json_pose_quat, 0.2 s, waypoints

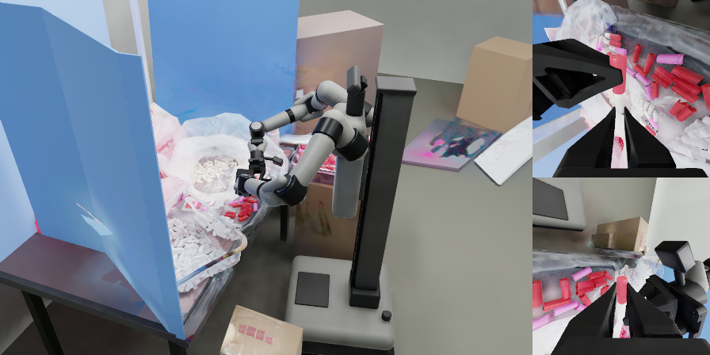R 341 -51 133, -14 78 -60, 0 61 79, 14. L 401 -35 137, 22 -76 -61, 0 63 -78, 13. Camera 78 1514 1246, 12 -82 -56, -99 -14 0
{"right": {"position": [0.341, -0.051, 0.133], "rotation": [0.064, 0.031, -0.895, -0.441], "gripper": 0.014}, "left": {"position": [0.401, -0.035, 0.137], "rotation": [0.100, -0.049, 0.896, -0.430], "gripper": 0.013}}

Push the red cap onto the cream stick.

{"right": {"position": [0.342, -0.052, 0.132], "rotation": [0.064, 0.028, -0.896, -0.439], "gripper": 0.000}, "left": {"position": [0.392, -0.038, 0.136], "rotation": [0.098, -0.048, 0.895, -0.433], "gripper": 0.000}}
